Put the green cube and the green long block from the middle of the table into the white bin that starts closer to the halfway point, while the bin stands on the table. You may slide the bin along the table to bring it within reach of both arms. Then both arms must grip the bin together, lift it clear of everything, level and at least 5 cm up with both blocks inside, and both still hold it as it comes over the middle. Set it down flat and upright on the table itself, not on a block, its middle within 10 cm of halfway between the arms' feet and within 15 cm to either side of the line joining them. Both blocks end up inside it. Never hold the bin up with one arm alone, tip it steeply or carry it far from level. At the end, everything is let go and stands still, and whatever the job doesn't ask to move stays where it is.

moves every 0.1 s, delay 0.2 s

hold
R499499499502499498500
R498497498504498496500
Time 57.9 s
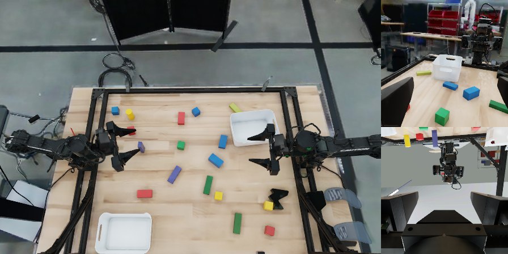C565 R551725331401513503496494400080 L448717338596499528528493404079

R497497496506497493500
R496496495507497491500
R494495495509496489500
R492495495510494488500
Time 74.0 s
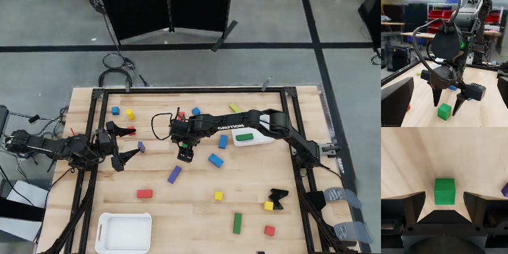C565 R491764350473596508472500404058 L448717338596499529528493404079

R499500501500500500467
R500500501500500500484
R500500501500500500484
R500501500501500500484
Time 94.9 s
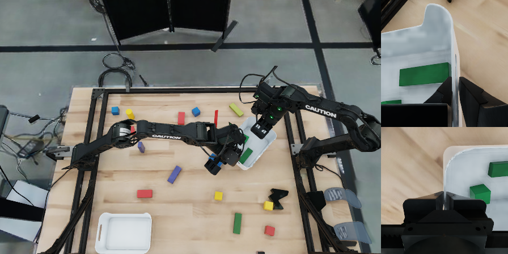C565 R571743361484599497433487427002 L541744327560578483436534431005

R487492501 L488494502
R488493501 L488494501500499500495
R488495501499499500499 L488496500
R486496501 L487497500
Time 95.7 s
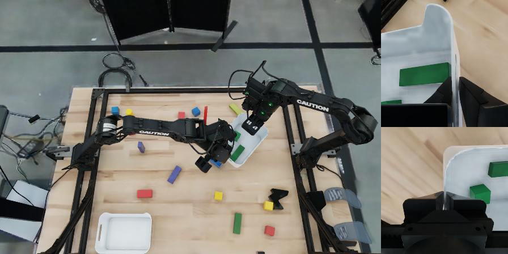C565 R560738362484599496434487426002 L531738327560578484437534430005

R485500502 L486502502
R485501501500499500499 L486502501
R486501501 L487502501
R486501501 L487502502501499500495
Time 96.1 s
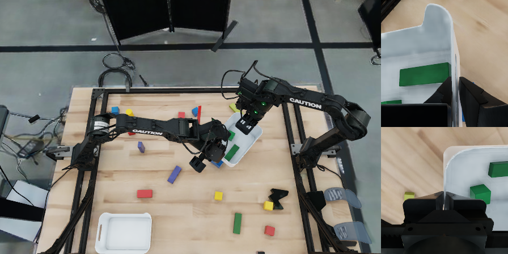C565 R554738363484599496435487425002 L526738328560579484438533429005

R485500501 L486502502
R485499502500499500499 L486502501
R486500502 L486502501
R485501501 L486502501
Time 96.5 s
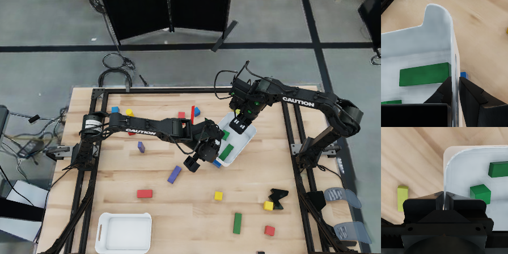C565 R548738364485599496436487425002 L520738328560579485438534429005

R485500501 L486502501500499500495
R486501501500499500499 L487502501
R485500501 L487502502
R485500502 L487501502
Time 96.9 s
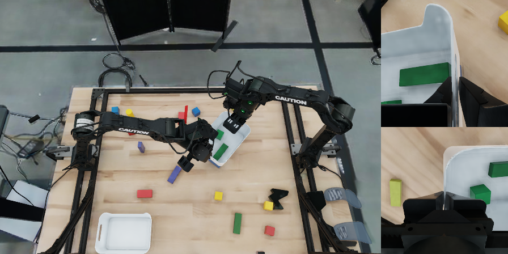C565 R543738364485599496436487424002 L515738329560578486439534428005

R486500501499499500499 L486502502
R486500501 L486502501500499501495
R486501501 L486503501
R485501502 L486503501
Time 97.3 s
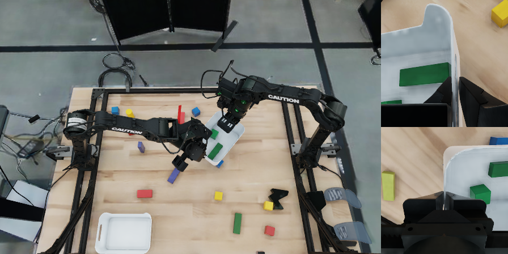C565 R538738365484599496437487424002 L510738329560578486439534428005

R485501501500499500499 L486503501
R486501501 L486503501
R486503501 L486504501500499500495
R485503501 L486504501
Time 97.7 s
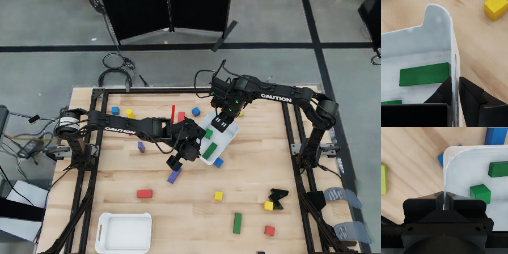C565 R532738366484599496438487423002 L505739330560579486440534428005

R486503501500499499499 L487505501
R486504502 L488506502
R486505501500499500499 L487507502
R487506501 L487508501500499501495
